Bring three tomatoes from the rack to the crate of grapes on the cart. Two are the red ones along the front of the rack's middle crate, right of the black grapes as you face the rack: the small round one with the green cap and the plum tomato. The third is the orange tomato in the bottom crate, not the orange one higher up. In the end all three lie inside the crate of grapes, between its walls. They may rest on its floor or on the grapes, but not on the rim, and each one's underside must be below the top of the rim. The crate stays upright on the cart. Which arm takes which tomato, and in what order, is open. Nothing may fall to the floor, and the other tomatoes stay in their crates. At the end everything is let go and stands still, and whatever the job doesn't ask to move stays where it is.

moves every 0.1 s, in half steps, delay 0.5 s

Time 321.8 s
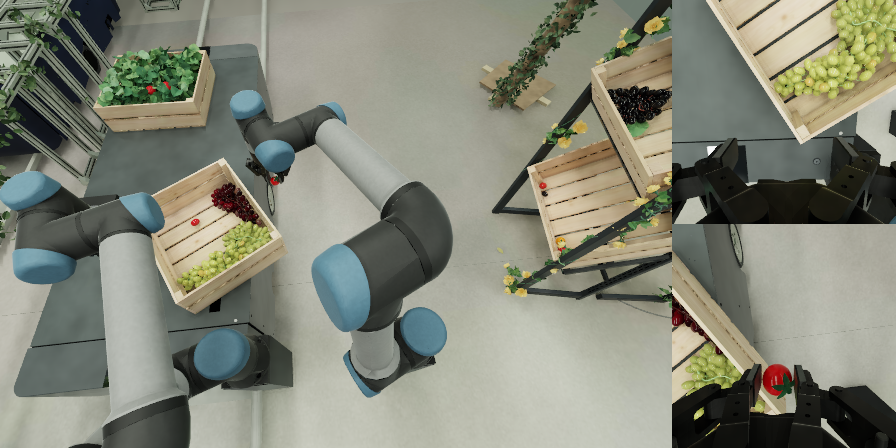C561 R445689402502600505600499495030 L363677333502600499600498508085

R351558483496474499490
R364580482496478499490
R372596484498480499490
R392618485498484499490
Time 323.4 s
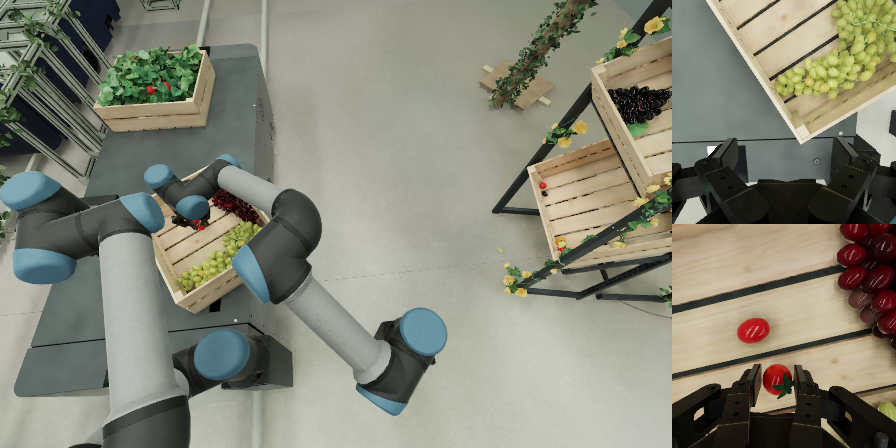C561 R366744393501600500593499537030 L363677333502600499600498508085

hold
hold
hold
hold
R500500500500498500516
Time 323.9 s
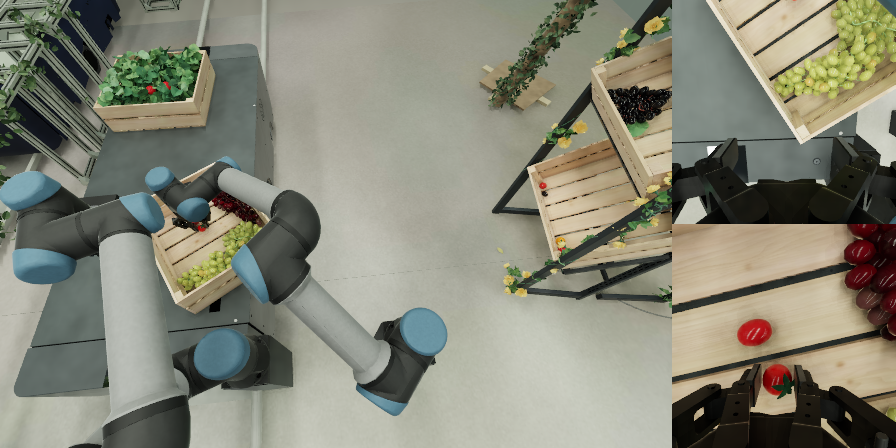C561 R366747393501600500593499537029 L363677333502600499600498508085

R500498500500498500516
R500498500500500500516
R500496500500500500511
R502478501
R504462501
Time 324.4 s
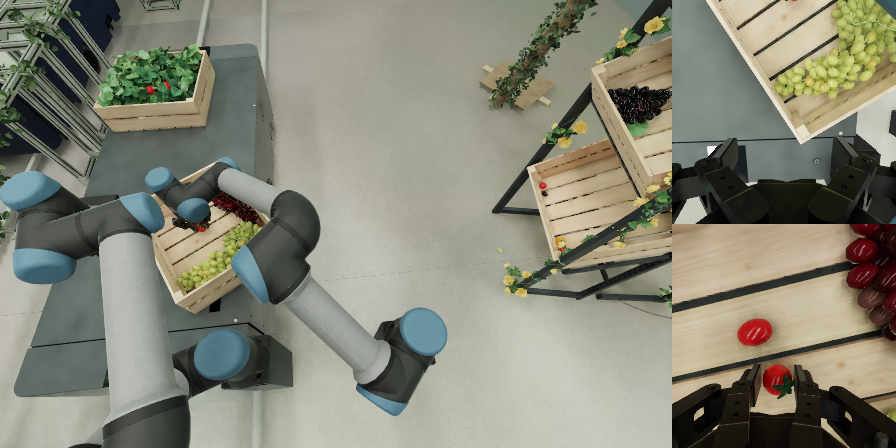C561 R366747393501600500593499537029 L363677333502600499600498508085

R506426502
R507400504
R509390505
R511400507
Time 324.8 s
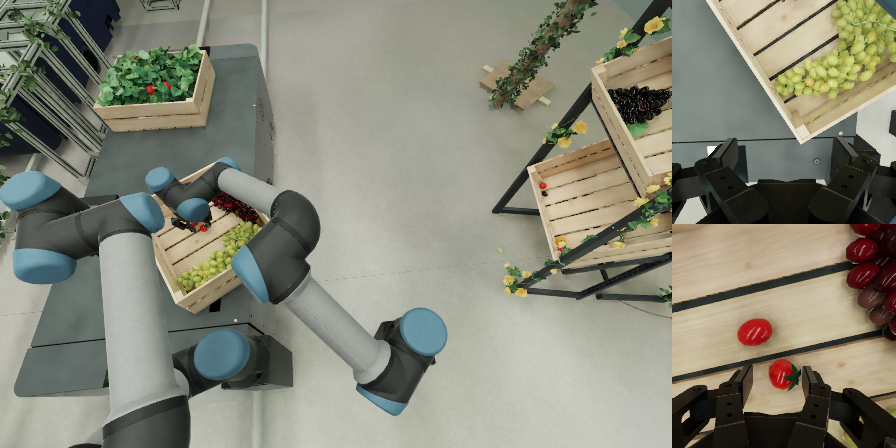C561 R366747393501600500593499537045 L363677333502600499600498508085

R509426506
R507442506
R503466505
R503478505
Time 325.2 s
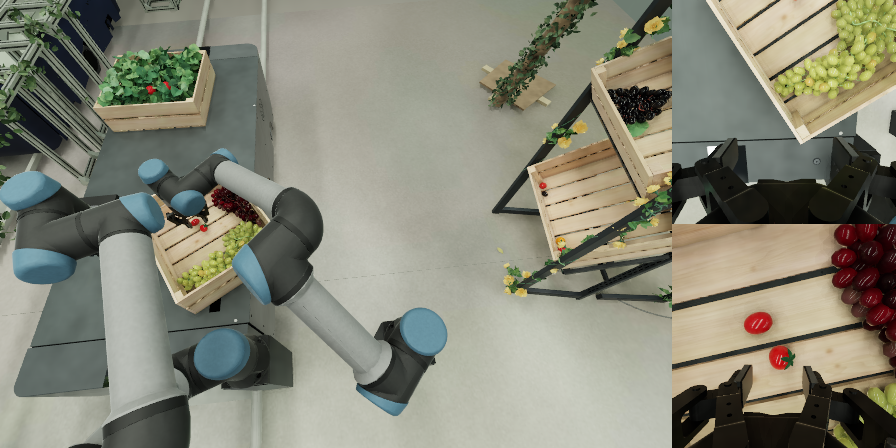C561 R367735392501600499593499537046 L363677333502600499600498508085

R501488504
R503490505
R503490505
R503490505
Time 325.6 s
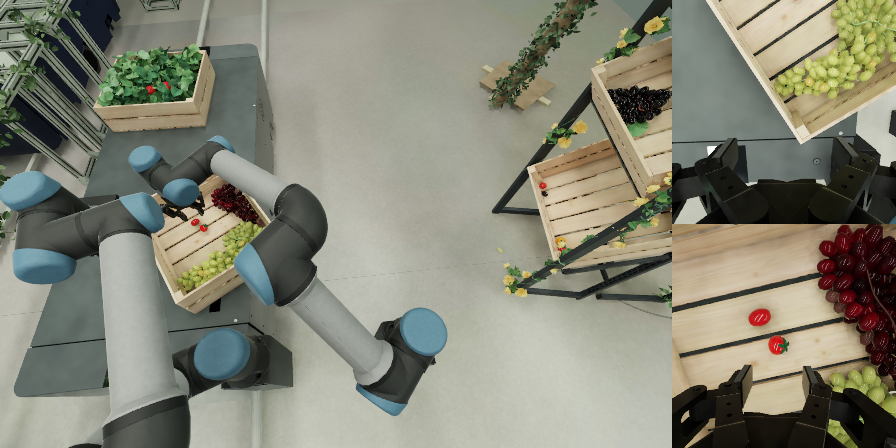C561 R368724392501600499593499538046 L363677333502600499600498508085

R501492502
R502496501
hold
hold
hold
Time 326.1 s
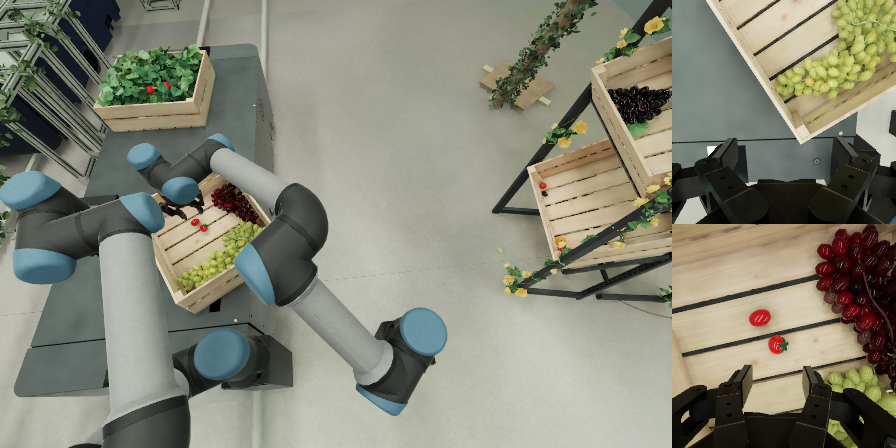C561 R368723393501600499593499538046 L363677333502600499600498508085

hold
R508484500
R516468500
R541434503500502500500
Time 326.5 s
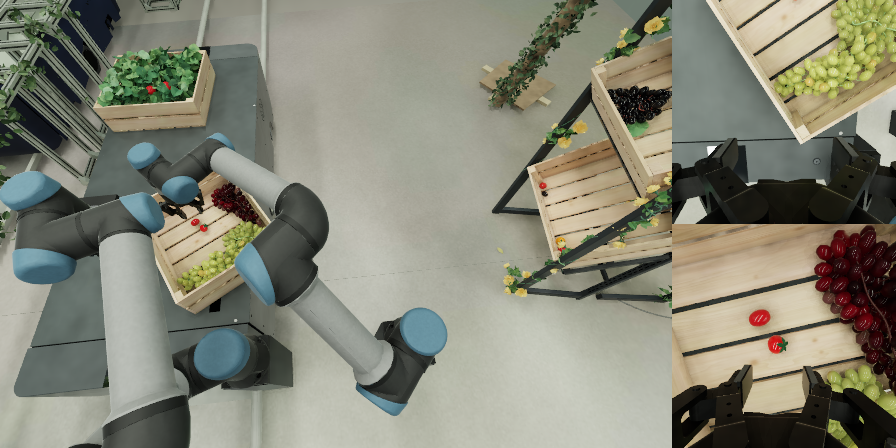C561 R368722393501600500593499538046 L363677333502600499600498508085

R559412503
R596404505502508501500
R617412505502512501500
R644442505502520501500
R649464507502524501500
R658490507502528501500
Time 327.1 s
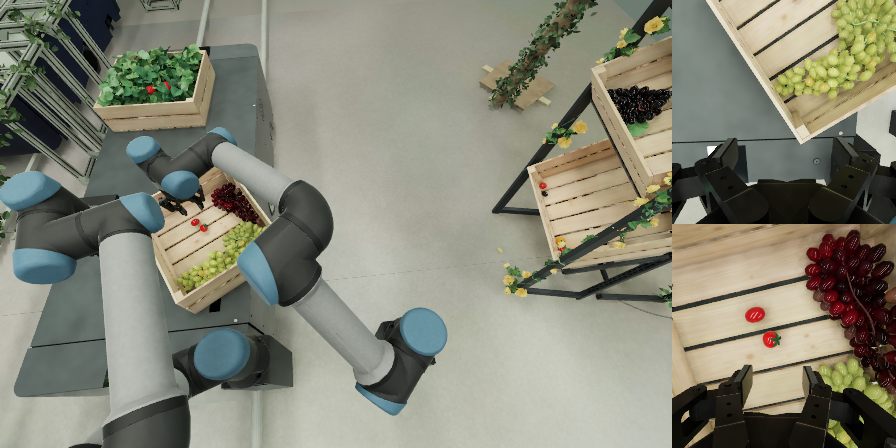C561 R373714393501600500593500537046 L363677333502600499600498508085

R657496509504528501500
R659502510504530499500
R659502510504530499500
R659504508502530499500
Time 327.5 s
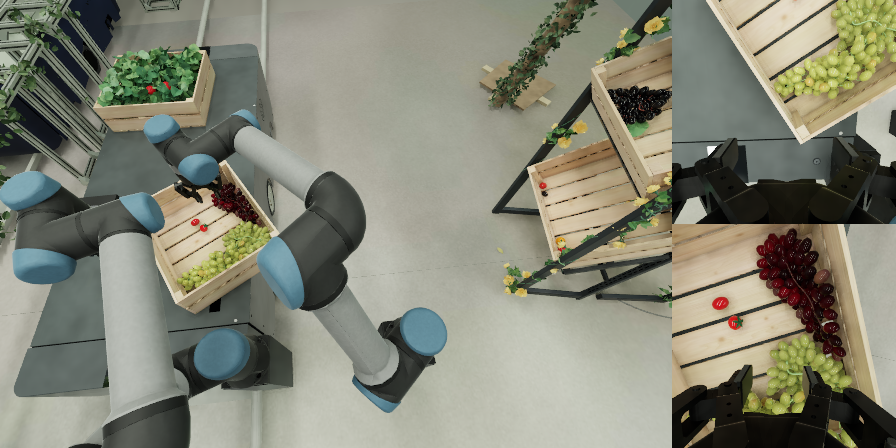C561 R395700394500600501596500529046 L363677333502600499600498508085

R659508508502528501500
R659510508502530499500
R658512507504530499500
R658514507505530497500
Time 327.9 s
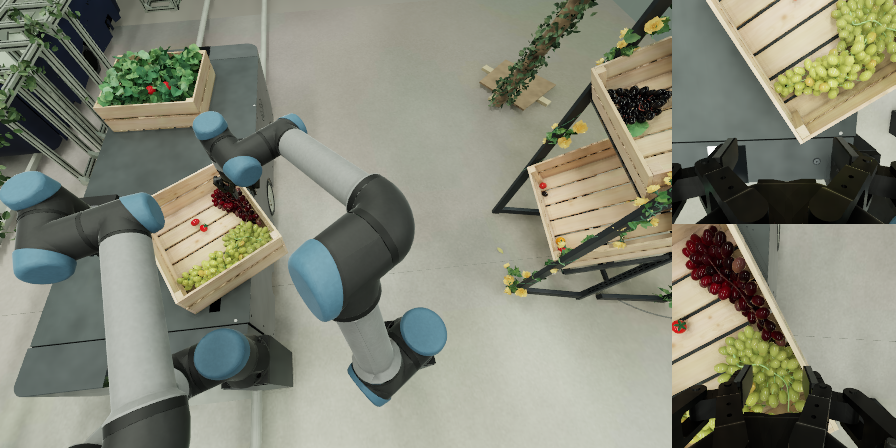C561 R424699396500600503599500511046 L363677333502600499600498508085

R658518507505530497500
R659520510503530497500
R658522507503530497500
R659524508503530495500
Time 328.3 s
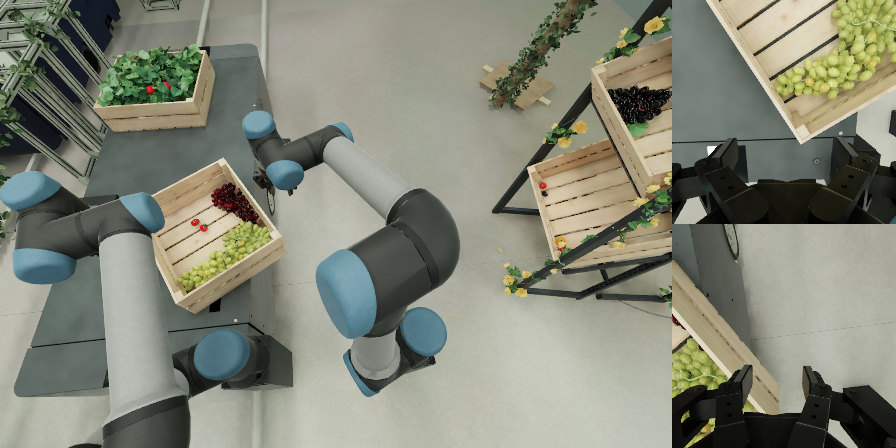C561 R453700397501600504600499492046 L363677333502600499600498508085

R658528507505532495500
R658530507505532495500
R658530507505532495500
R658530505504532493500
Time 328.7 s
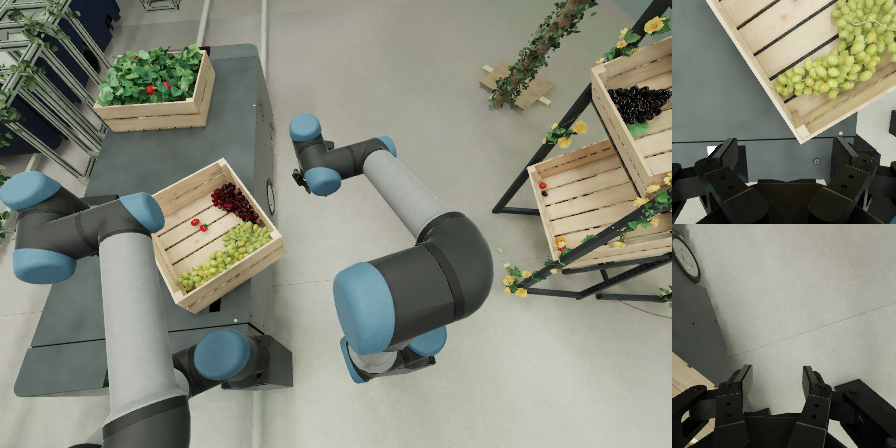C561 R482702399503600507596499473046 L363677333502600499600498508085

R656530507503534495500
R656530505503534495500
R656530507503534495500
R658530505504532493500
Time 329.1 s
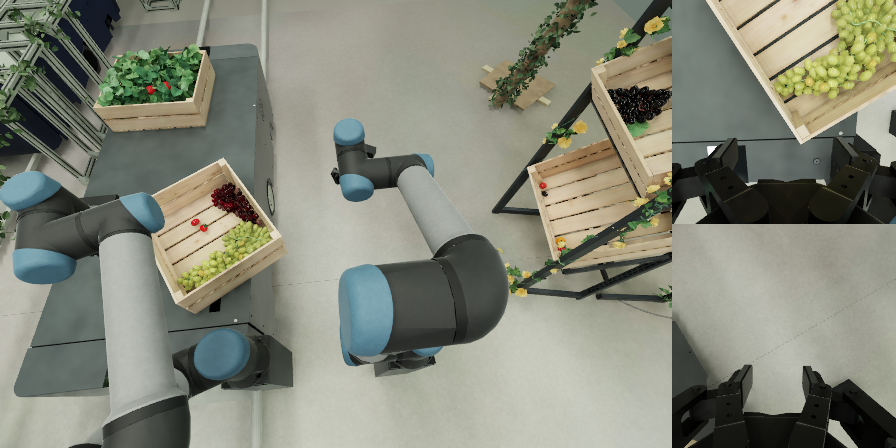C561 R511707401508599509589497454046 L363677333502600499600498508085

R656532505503532495500
R656532505503532495500
R656534505503534495500
R656534505503534495500
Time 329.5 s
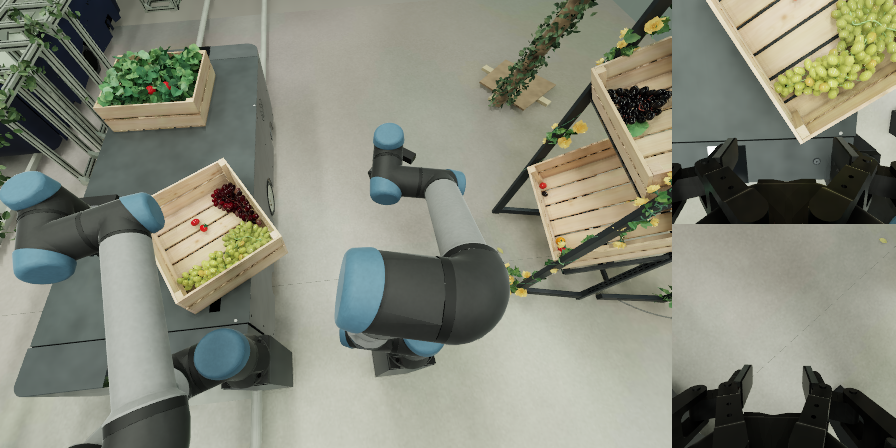C561 R539712402513599510577496436046 L363677333502600499600498508085

R656534505503532495500
R658532507503532495500
R658532507503530495500
R656534505503530495500
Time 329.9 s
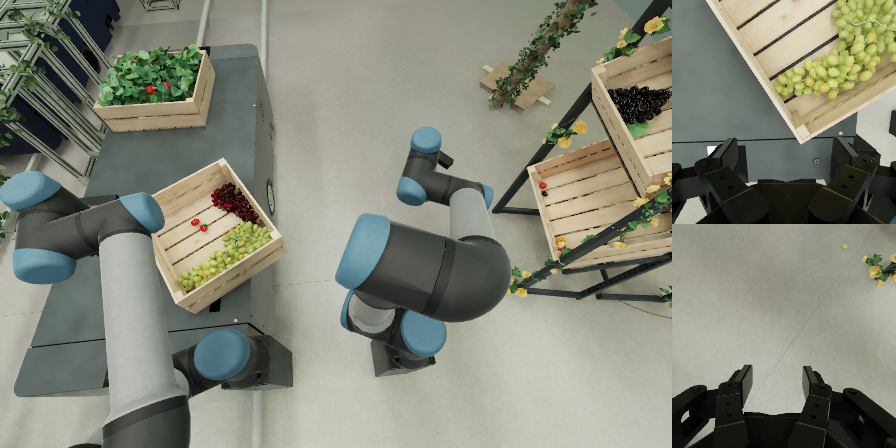C561 R568716404519598510562496421046 L363677333502600499600498508085

R656536505503528495500
R657538503502526492500
R656540505502524492500
R655542500503520490500
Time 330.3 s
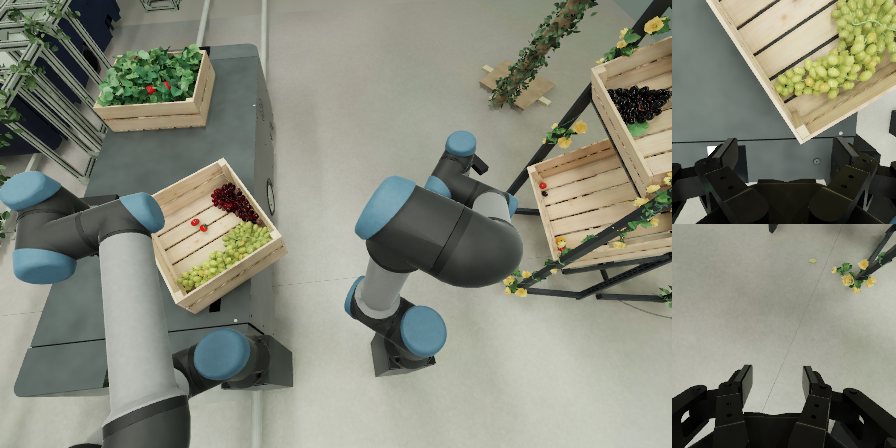C561 R597722405524597508544497410046 L363677333502600499600498508085

R655546500503518490500
R654550498501514490500
R652554497499512489500
R649558492497506487500
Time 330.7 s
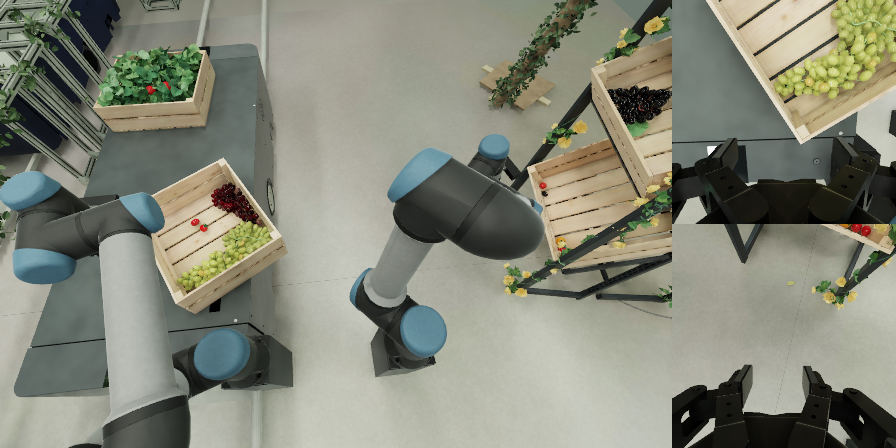C561 R626727406529595506528497404046 L363677333502600499600498508085

R648564488496502484500
R647568486494498484500
R645570485494498484500
R635576483493498486500
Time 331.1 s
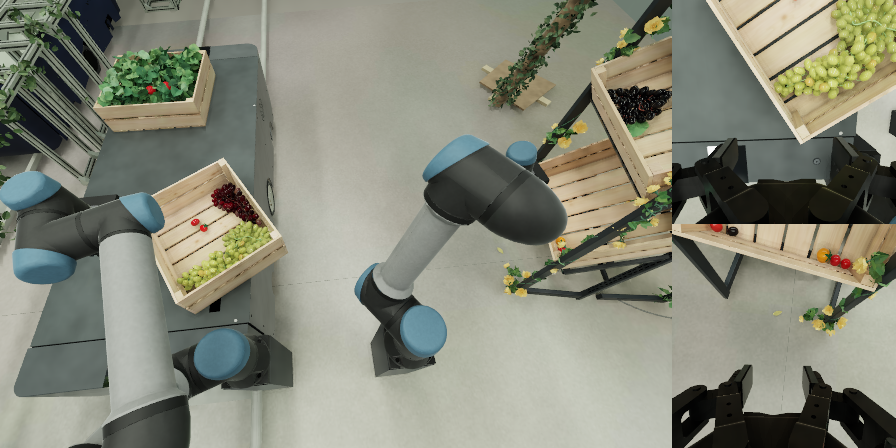C561 R654735406536593504517497402046 L363677333502600499600498508085

R626580480495498486500
R608584475496498491500
R594586474
R580588472
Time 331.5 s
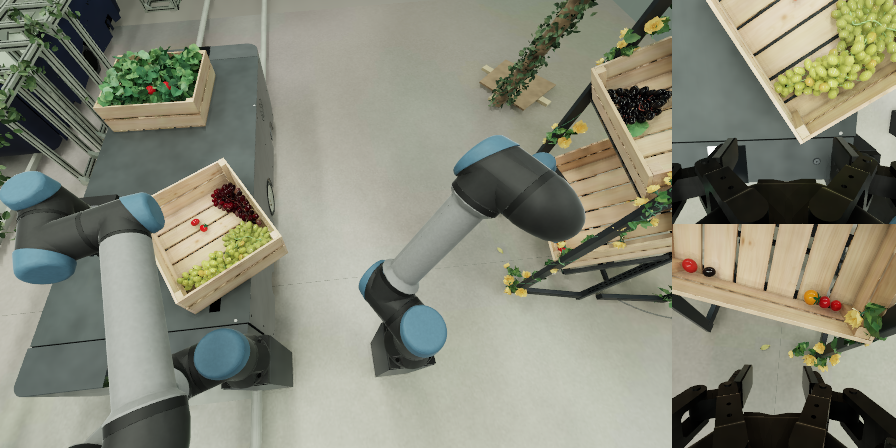C561 R681745404545589501516494401046 L363677333502600499600498508085

R572588470
R564582472
R559576474
R542558482
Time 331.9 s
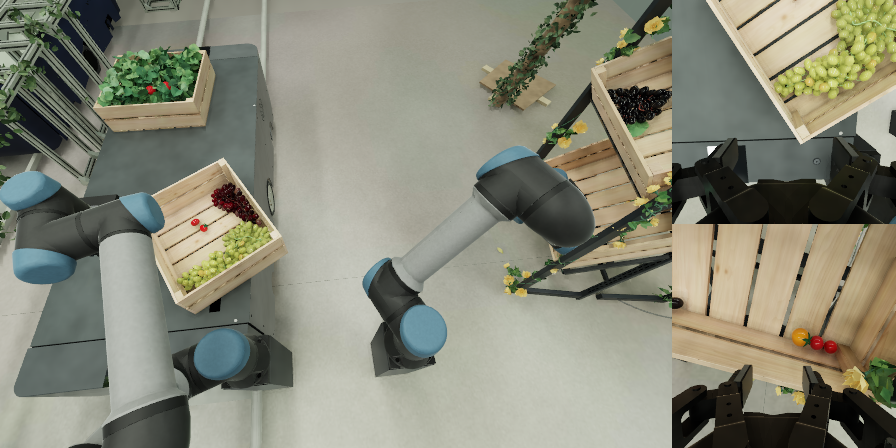C561 R702757401552586500516490402046 L363677333502600499600498508085

R528544487
R512526493
R505516497
R498508499
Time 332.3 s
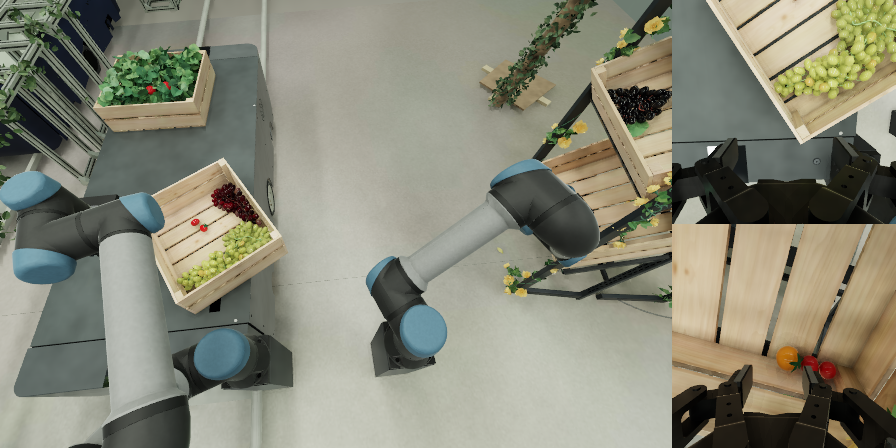C561 R717773395552585500516490402046 L363677333502600499600498508085

R498508499
R498508499
R498506499
hold
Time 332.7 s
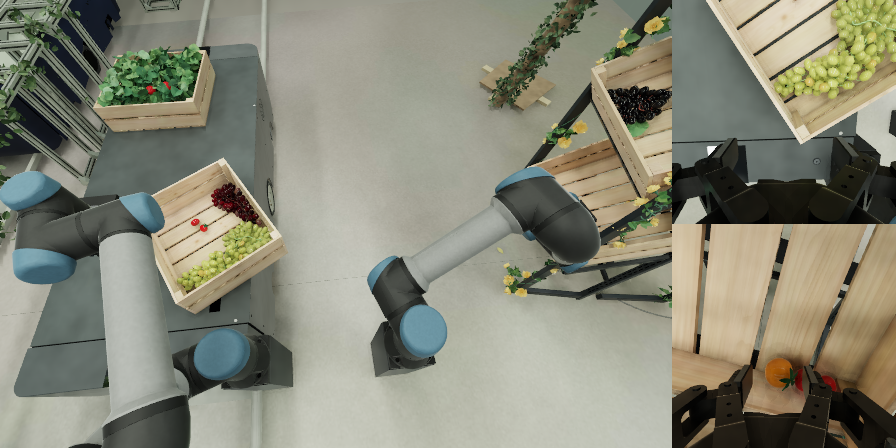C561 R722779393552585500516490402046 L363677333502600499600498508085

hold
hold
R502508501
R502516501
R504520501
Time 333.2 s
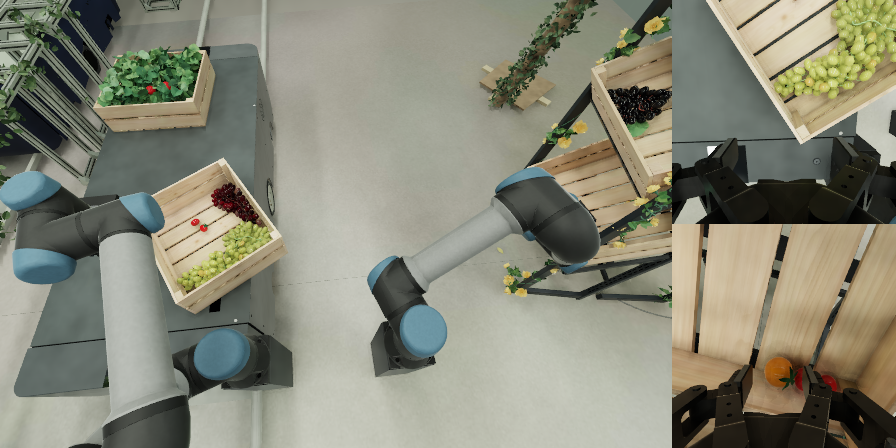C561 R722779393552586500516490402046 L363677333502600499600498508085

R504520499
R506520500
R504520499
R506518502
R508516502
R509512505
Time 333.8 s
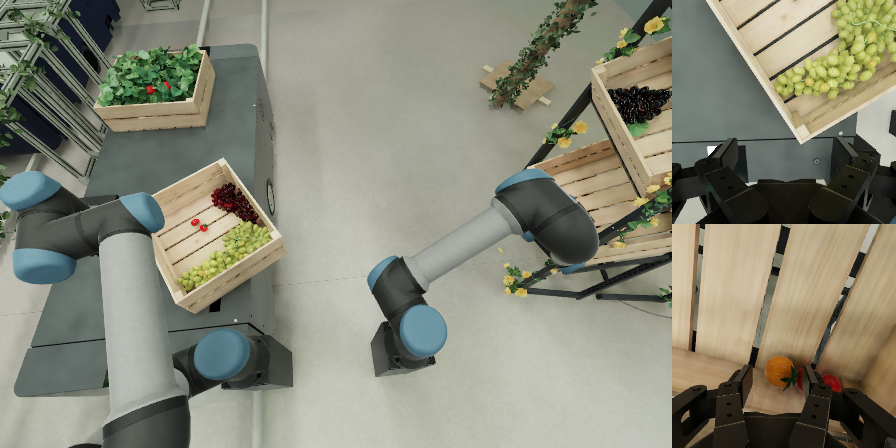C561 R723782393552586500516490402046 L363677333502600499600498508085

R509510506
R508512508
R508512508
R508512508
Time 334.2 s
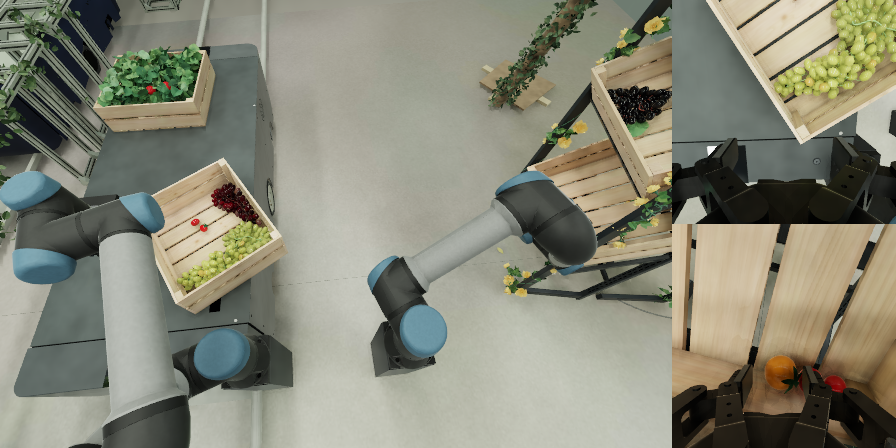C561 R723786393552586500516490402046 L363677333502600499600498508085

R508512508
R504510507
R501506504
hold
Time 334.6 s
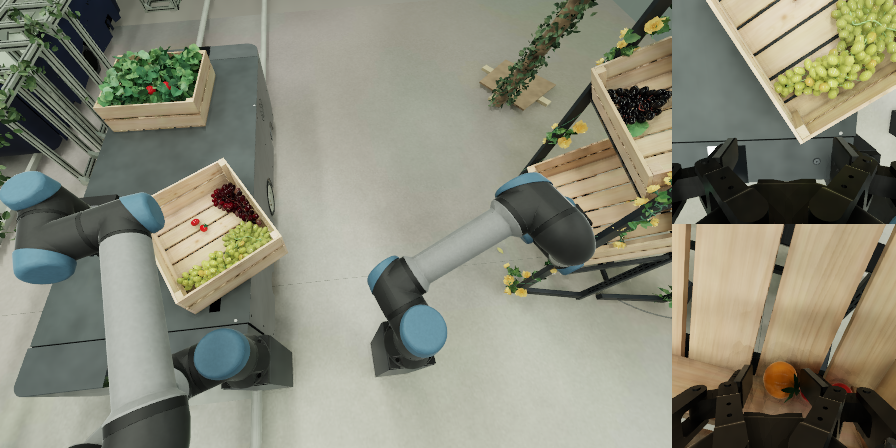C561 R725787394552585500516490402046 L363677333502600499600498508085

hold
hold
hold
R498498499500500500460
